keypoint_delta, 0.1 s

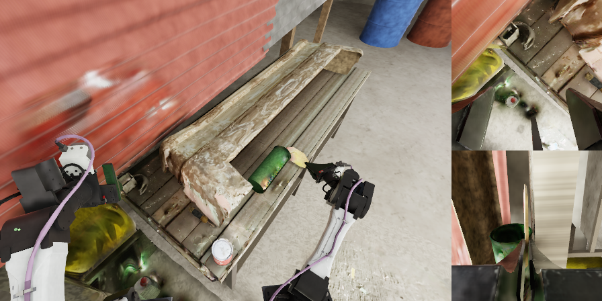R 372 814 612, -46 3 89, -3 100 -4, 4. L -355 515 316, -8 55 83, 100 1 9, 87. Camera 823, -2 76 65, 100 2 0

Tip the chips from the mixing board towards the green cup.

R504507493497501498498492500 L500500500
